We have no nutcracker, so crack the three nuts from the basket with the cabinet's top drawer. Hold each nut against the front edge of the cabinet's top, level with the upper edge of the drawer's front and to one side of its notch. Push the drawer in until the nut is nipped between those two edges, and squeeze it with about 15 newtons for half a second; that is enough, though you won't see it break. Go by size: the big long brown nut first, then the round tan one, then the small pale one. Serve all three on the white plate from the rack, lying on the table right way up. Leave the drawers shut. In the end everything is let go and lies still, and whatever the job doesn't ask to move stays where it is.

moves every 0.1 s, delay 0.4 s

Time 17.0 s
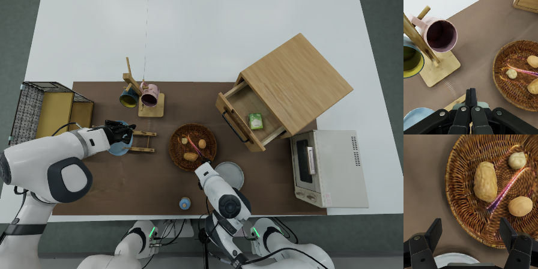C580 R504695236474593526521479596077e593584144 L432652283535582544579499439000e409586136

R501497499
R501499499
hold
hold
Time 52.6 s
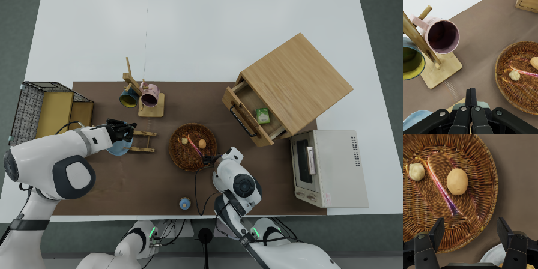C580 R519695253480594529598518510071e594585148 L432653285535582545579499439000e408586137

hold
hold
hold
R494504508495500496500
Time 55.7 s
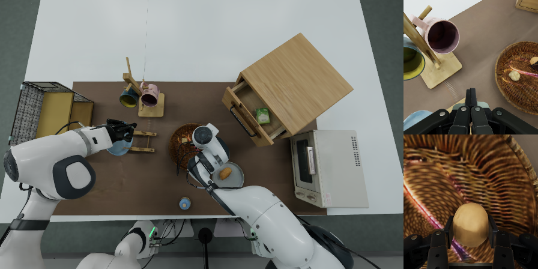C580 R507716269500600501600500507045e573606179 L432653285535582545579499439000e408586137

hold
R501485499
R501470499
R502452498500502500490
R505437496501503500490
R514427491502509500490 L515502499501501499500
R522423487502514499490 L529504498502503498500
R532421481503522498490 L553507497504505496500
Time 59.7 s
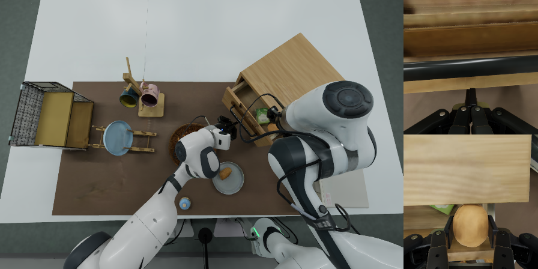C580 R580643279517598508555497416045e598587158 L549673292570557542551501414000e444606175

R504503501501498503490
R504502501
R505501501
R505500501
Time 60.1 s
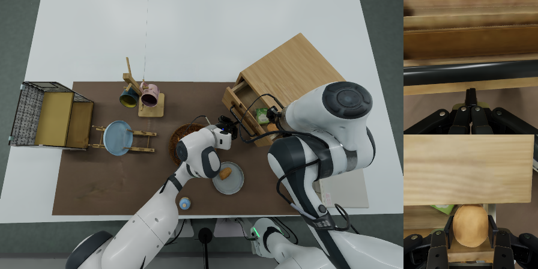C580 R580644280517598508556498417045e598587158 L550673292570557543552501414000e445607175

R504500501
R504500501
R504500501
R504500501
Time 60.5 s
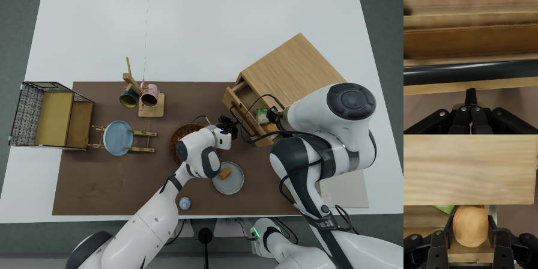C580 R580644280514599509557499418045e599587157 L550673292570557542551500414000e445607175

R504499501
R504499501
R504499501
R504499501
R504499501
R504499501
R504499501 L502499501
R504499501 L506500503
R504499501 L510500506
R504499501 L513501509
R504499501 L513503510
R504499501 L514505512
R504499501 L516506512
R504499501 L517505512
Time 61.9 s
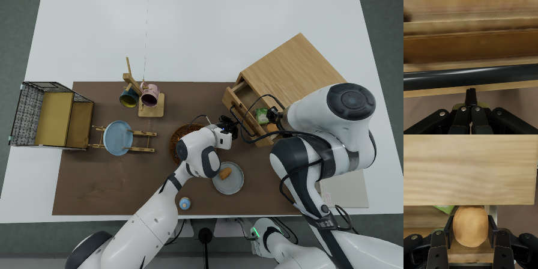C580 R580645280514599509557499418045e599587157 L551672292571557541550500414000e445607175

R504499501 L518505513
R504499501 L519505513
R504499501 L519505513
R504499501 L519505513
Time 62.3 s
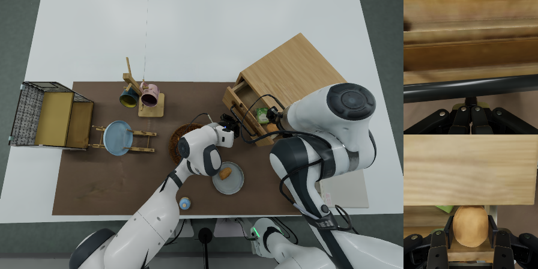C580 R580645280514599509557499418045e599587157 L552671293571558541550500413000e446608176

R504499501 L519505513
R504499501 L520505514
R504499501 L521505514
R504499501 L521505515
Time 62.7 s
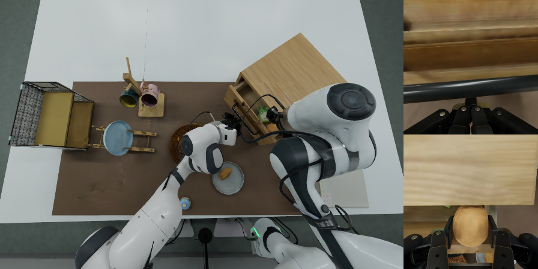C580 R580645280514599509557499418045e599587157 L555671295570558541550500413000e448610177

R504499500 L521505515502498499500
R504499500 L521505515502498498500
R504499500 L521505515502498498500
R504499500 L521505515503498498500
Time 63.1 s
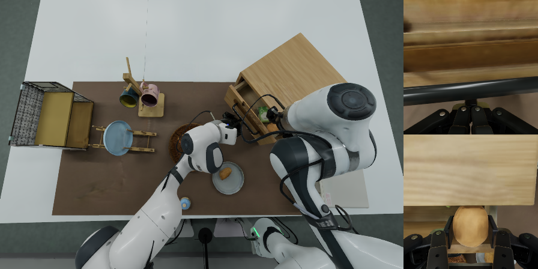C580 R580644280514599509557499418045e599587157 L555671295570559540550499413000e448610177

R504499500 L521505515503498498500
R504499500 L521505515503498498500
R504499500 L521505515503498498500
R504499500 L521505515503498498500
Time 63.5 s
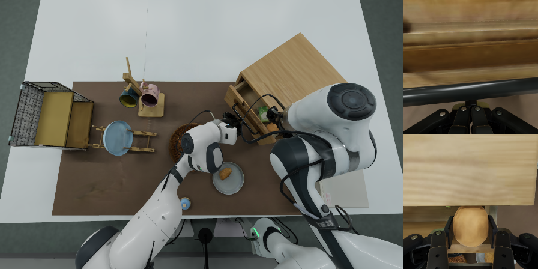C580 R580644280514599509557499418045e599587157 L555671295570560539550499413000e448610177

R504499500 L521505515503498498500
R504499500 L521505515503498498500
R504499500 L521505515503498498500
R504499500 L521505515503498498500
R504499500 L521505515503498498500
R504499500 L521505515503498498500
R504499500 L521505515503498498500
R504499500 L500500500500500500500
R504499500
R504499500 L499500499
R504499500
R504499500
R504499501
R504499501
R504499501
R504499501
R504499501
R504499501
R504499501
R504499501
R504499501
R504499501
R504499501
R504499501
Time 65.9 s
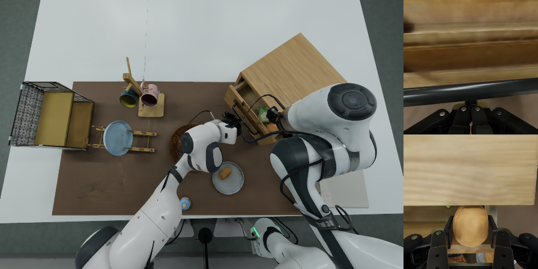C580 R580644280514599509557499418045e599587157 L555671295570560539550498413000e448610177

R504499501
R504499501
R504499501
R504499501
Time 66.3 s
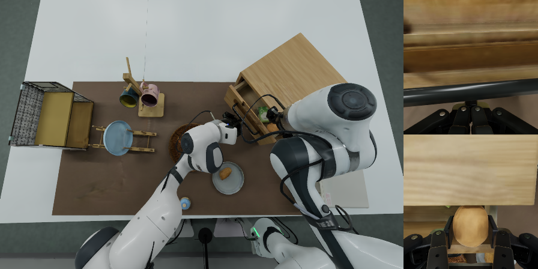C580 R580644280514599509557499418045e599587157 L555671295570560539550498413000e448610177

R504499501
R504499501
R504499501
R504499501 L488497493
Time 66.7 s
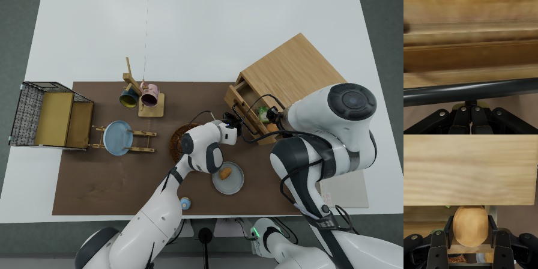C580 R580644280514599509557499418045e599587157 L555671295570560539550498413000e448610176

R504499501 L477494485
R502494499 L457489473
R500489498 L442484463
R499472497 L428482462499498502500
R498455496 L420483463498496503500
R491445483500497500490 L415485472497494505500
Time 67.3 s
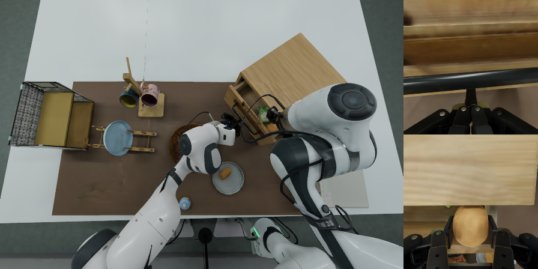C580 R580644280514599509557499418045e599587157 L552671293570560539549498413000e446607175

R484443469499495499490 L414488480496493506500
R472461447497491499490 L414490486495493506500
R462478431496489499490 L416491490493492506500
R456491419495487499490 L417491492492491506500
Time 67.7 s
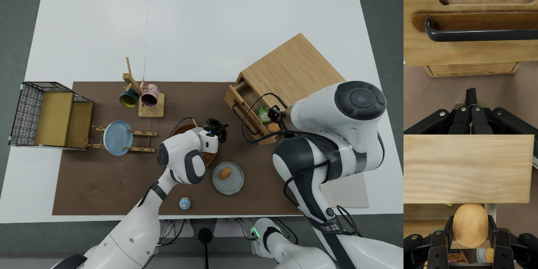C580 R580640280513599510557501418045e599586156 L533666286568560541552498415000e435597165

R457499412495486499490 L419490493492491506500
R460503409495486499490 L420489494493491506500
R462504408496486499490 L421488495493491506500
R464510408496486500490 L422488496493490506500
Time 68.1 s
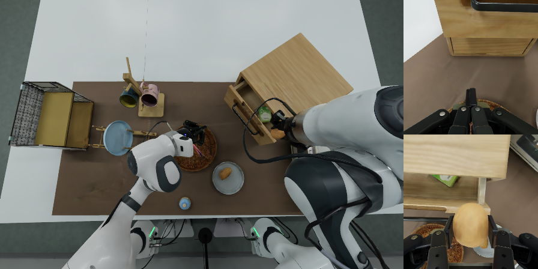C580 R573628269511599511564502423045e601584149 L506663284561565545559500419000e424590155

R464516408496485501490 L422487497493490506500
R467530413495484501490 L422487498493490506500
R469542419495483502490 L422487499493490506500
R475558434496482502490 L421487500494490506500
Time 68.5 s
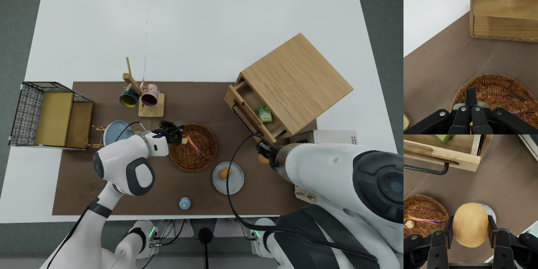C580 R560627247509599510575500434045e606583135 L481660284553571546566500425000e415587146

R480570446496482503490 L422487501494489506500
R487579459496482503490 L432488501494490505500
R491583467496483503490 L443489501495491505500
R493584472497483503490 L465491503496494504500
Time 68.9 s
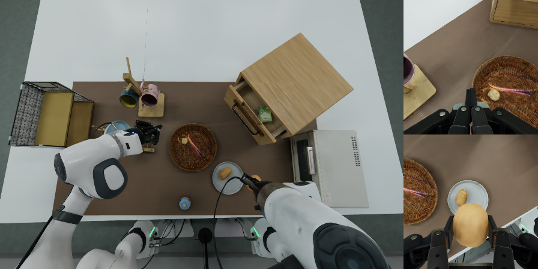C580 R550635225507600507585498447045e613583123 L456657284545577546572499431000e409586140

R493583474497483503490 L483493504497496503500
R493582475497484503490 L495494506498497502500
R493581476497486503490 L499494507498498502500
R494581481497489502490 L499494507499498502500
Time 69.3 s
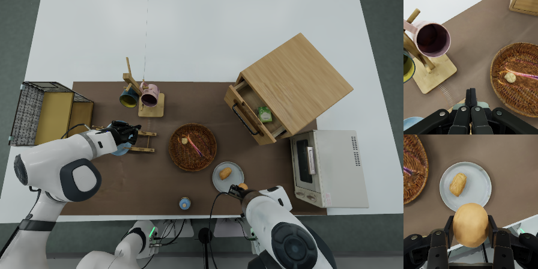C580 R547655216504600504592498461045e617585117 L437655283538580546577500437000e406586136

R493582486497492502490 L499494507499498502500
R493573490497495501490 L499494508
R493563493497497500490 L500496507
R492545495 L500499506
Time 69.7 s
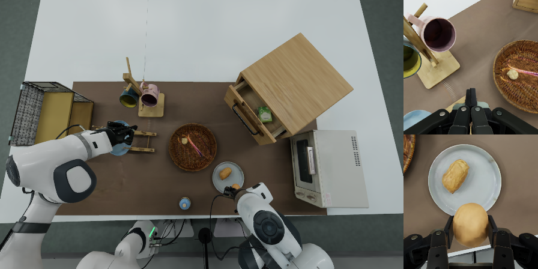C580 R546683210501600503597499477045e617585118 L433654283537581546578500438000e406586135

R491531496 L500502505
R491523496 L499503503
R491519496 L499502502
R491519495
